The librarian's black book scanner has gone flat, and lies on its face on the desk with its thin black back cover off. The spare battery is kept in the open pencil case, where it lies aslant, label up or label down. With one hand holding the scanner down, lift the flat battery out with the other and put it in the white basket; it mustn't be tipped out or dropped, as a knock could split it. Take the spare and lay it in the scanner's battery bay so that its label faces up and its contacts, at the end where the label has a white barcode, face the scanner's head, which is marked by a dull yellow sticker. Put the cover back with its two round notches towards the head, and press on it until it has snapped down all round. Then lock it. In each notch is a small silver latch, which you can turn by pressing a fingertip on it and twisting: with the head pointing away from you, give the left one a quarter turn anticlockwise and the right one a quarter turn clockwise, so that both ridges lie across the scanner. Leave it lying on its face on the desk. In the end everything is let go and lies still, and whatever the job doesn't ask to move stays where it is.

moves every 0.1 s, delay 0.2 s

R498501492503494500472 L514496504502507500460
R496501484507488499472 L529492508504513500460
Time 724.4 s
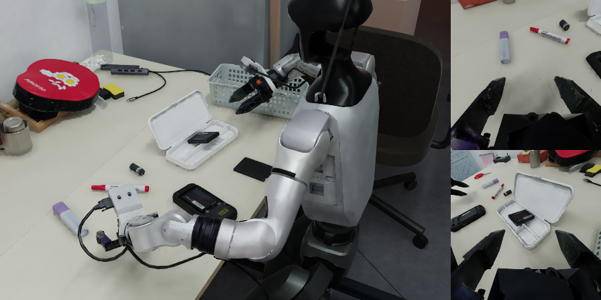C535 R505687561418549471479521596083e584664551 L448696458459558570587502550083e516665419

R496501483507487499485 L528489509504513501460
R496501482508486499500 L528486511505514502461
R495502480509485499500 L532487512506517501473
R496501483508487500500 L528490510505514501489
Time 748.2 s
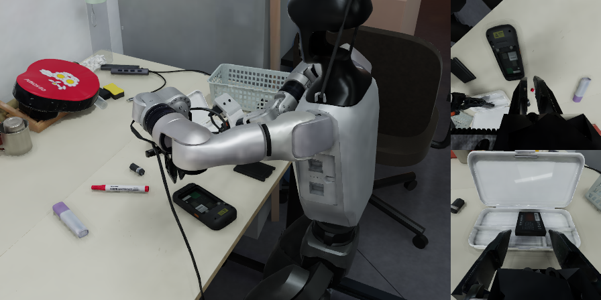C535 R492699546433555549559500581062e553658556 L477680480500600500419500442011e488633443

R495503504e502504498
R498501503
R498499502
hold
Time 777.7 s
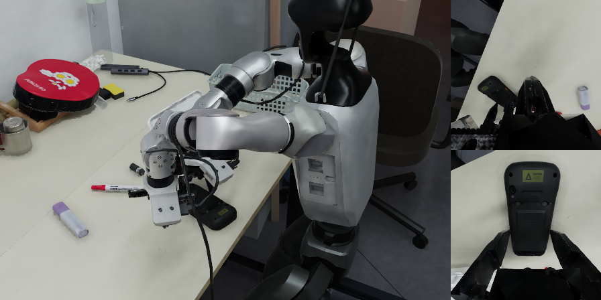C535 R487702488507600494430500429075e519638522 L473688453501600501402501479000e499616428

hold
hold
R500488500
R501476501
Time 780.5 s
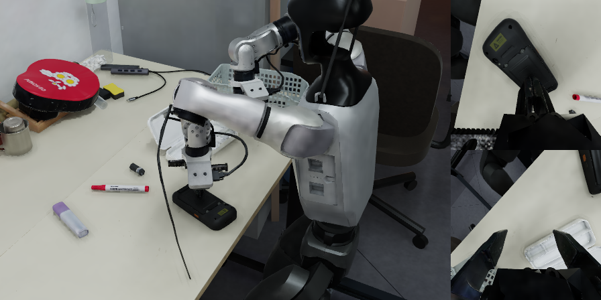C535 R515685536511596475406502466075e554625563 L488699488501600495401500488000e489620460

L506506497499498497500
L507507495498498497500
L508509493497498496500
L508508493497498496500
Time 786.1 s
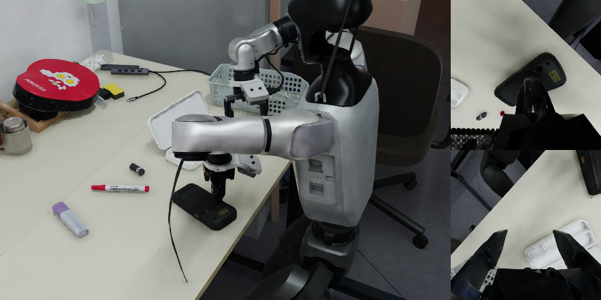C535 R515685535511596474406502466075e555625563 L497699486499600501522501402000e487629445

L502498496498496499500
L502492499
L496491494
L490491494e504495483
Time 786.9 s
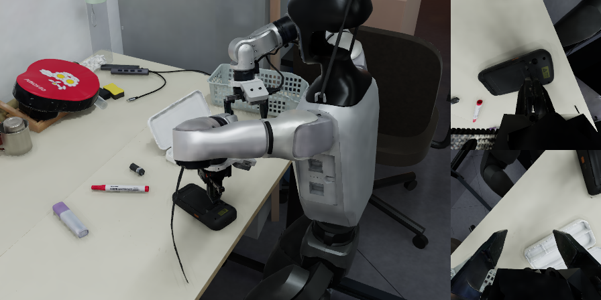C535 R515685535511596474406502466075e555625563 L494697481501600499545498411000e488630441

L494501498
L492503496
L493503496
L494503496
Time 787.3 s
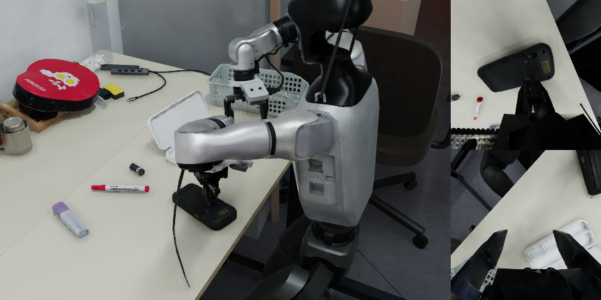C535 R515685535511596474406502466075e555625563 L492697480500600499544499410000e489629438

L496502498
L497501499
L498501500
L498501500
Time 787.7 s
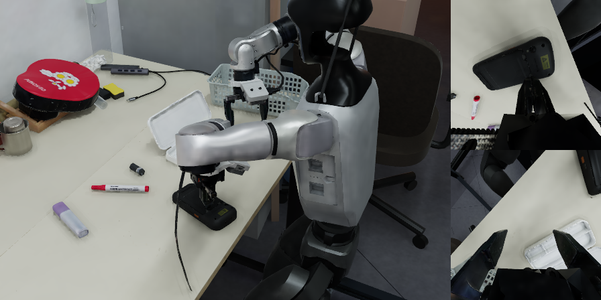C535 R515685535511596474406502466075e555625563 L491697479500600499544499410000e490629437

L498501501
hold
hold
hold
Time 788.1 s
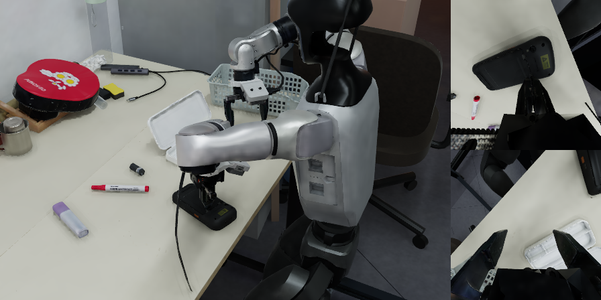C535 R515685535511596474406502466075e555625563 L491697479500600499544499410000e490629437

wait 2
L500502499
L501503498
L501505498
L500505499
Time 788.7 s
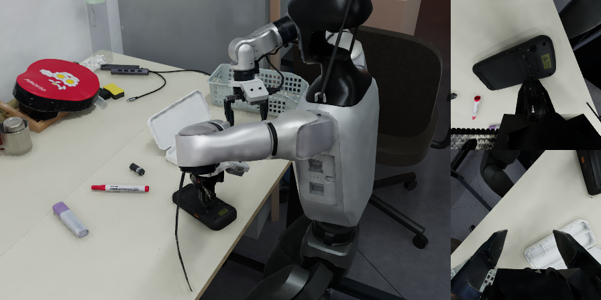C535 R515685535511596474406502466075e555625563 L491698479499600499543500410000e490629437

L499503500
hold
L502503497499499499500
L505506494498499497500
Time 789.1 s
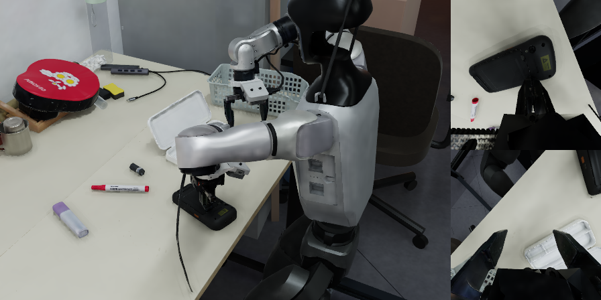C535 R515685535511596474406502466075e555625563 L491699478500600499543499410000e490630437

L505506495498499498500
L504505495498499498500
L504505495498518498500
L505505495498537497500
L504505496499551497500
L505505495499554497500
L505505495499555497500
L505505495499554497500
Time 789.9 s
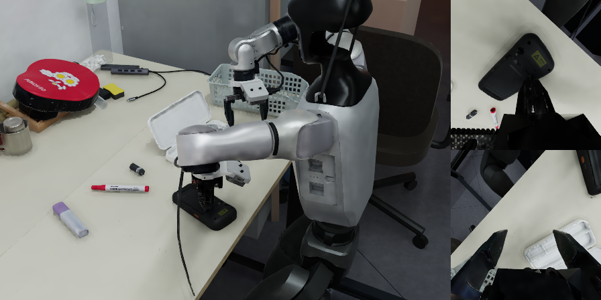C535 R515685535511596474406502466075e555625563 L491699478500600499494499400000e490628436

L504505494499554497500e496505507
L505505494499554497500e496506509
L504505495499554497500
L505505494498554497500
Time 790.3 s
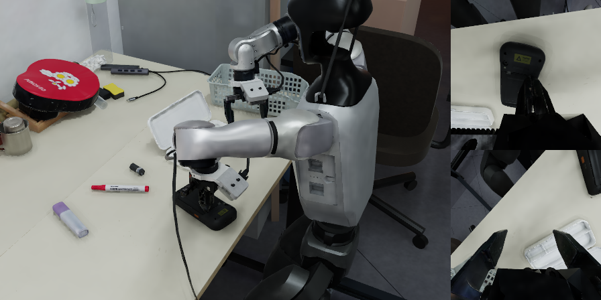C535 R515685535511596474406502466075e555625563 L492699478500600501434500425000e490627439

L505505494498554497500
L505505494498554497500
L504505494498535498500
L503505494497516498500
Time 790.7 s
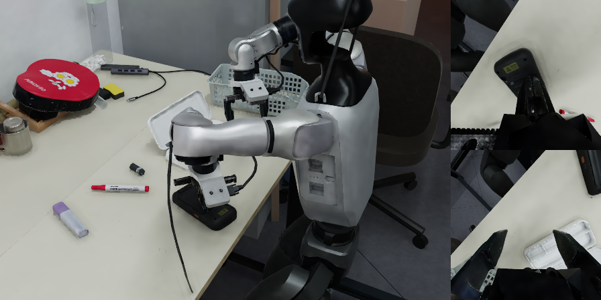C535 R515685535511596474406502466075e555625563 L492699478501600501404501474000e489628442

L501503497499503499500
L499500499500501501500e500505499
L500494501
L499488502
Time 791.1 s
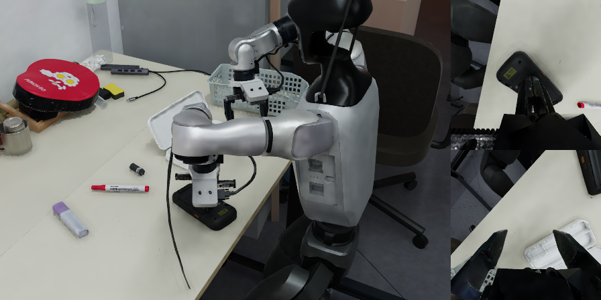C535 R515685535511596474406502466075e555625563 L493699478501600501400501496000e488628443

L498482506
L496479510
L498486508
L500493505
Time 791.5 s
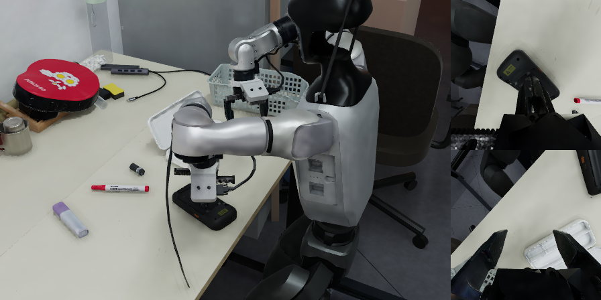C535 R515685535511596474406502466075e555625563 L491695479500600500400500498000e488627443

L501497503
L500497503
L500497503
L500497503
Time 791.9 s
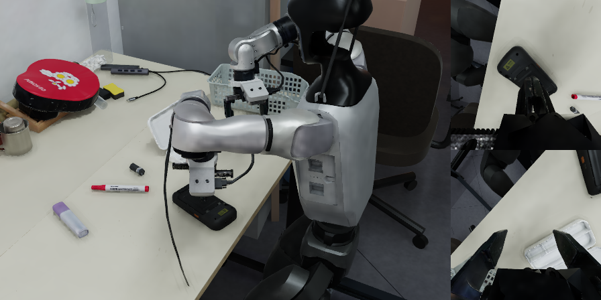C535 R515685535511596474406502466075e555625563 L491694480500600500400500497000e488626444

L500497502
L500498501
hold
hold
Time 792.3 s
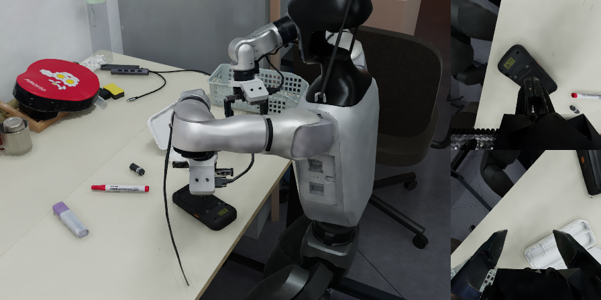C535 R515685535511596474406502466075e555625563 L491693480500600501400500497000e488625444

hold
L495489496500493500540
L491479491500486500540
L485477485500482500540
L483482480499482498540
L481487478499483498538
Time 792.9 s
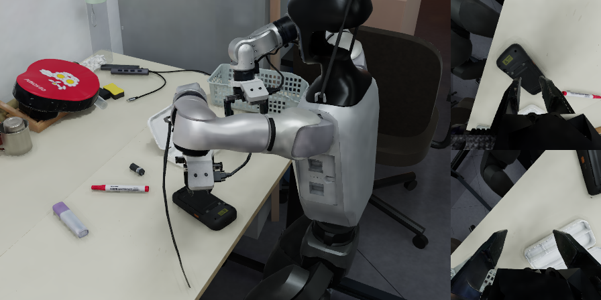C535 R515685535511596474406502466075e555625563 L488688479499600502401500487037e490623442

L482490481499485499523
L483492485499488501508
L489496491499493501500e504492498
L491497492499494501500e504491499
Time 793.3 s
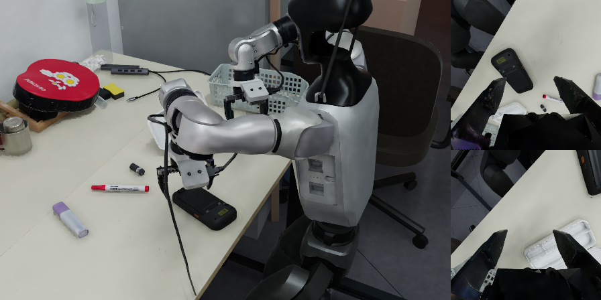C535 R515685535511596474406502466075e555625563 L482683472501600501406502465082e492620436

L491499490499494500500
L492501489498494499500
L492500491499495500500
L493499491498495501500
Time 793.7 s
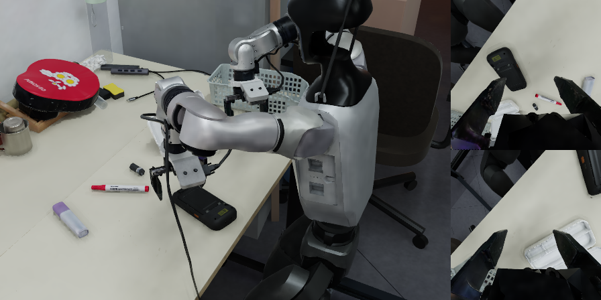C535 R515685535511596474406502466075e555625563 L479681470501600502409502459082e493618436

L492499492499495501500
L493498492499495500500
L494499493499496500500e503492501
L496500495e502492502
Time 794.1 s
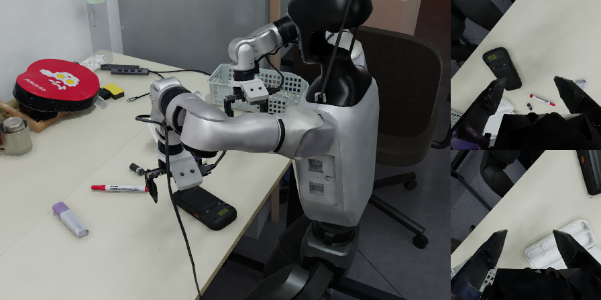C535 R515685535511596474406502466075e555625563 L477680468501600502411501454082e494618435

L497503496
L500505496
L500503498
L499503498
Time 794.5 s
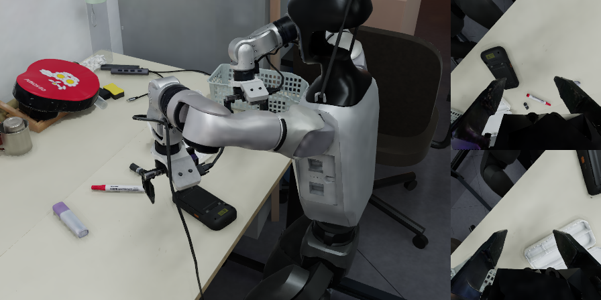C535 R515685535511596474406502466075e555625563 L476679467501600502413502451082e495616435

L499502498
hold
hold
hold
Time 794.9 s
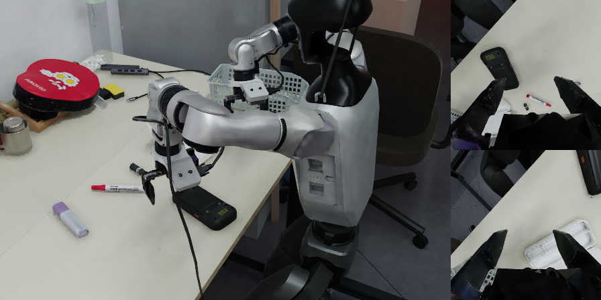C535 R515685535511596474406502466075e555625563 L476680467500600501413501451082e495616435

hold
hold
hold
hold
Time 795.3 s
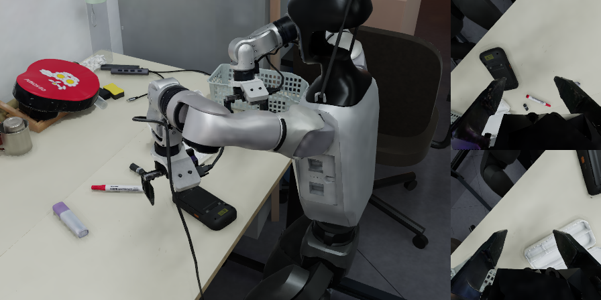C535 R515685535511596474406502466075e555625563 L476680466500600501413501451082e495616435

hold
hold
hold
hold
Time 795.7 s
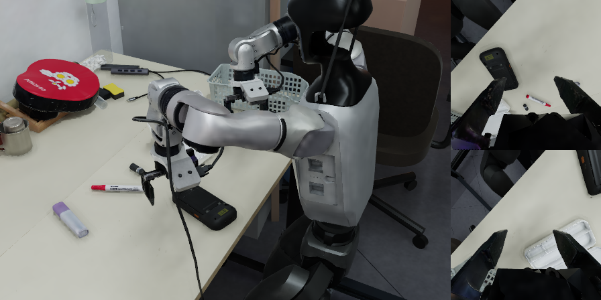C535 R515685535511596474406502466075e555625563 L476680466500600501413501451082e495616435

hold
hold
hold
hold
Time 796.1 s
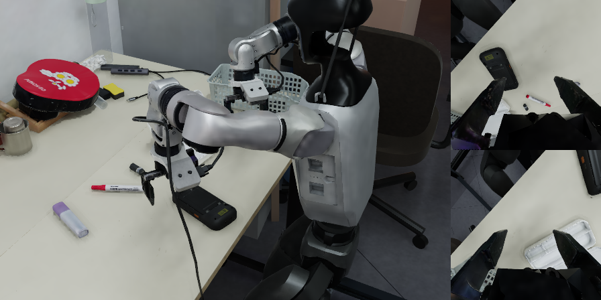C535 R515685535511596474406502466075e555625563 L476680466500600501413501451082e495616435

done
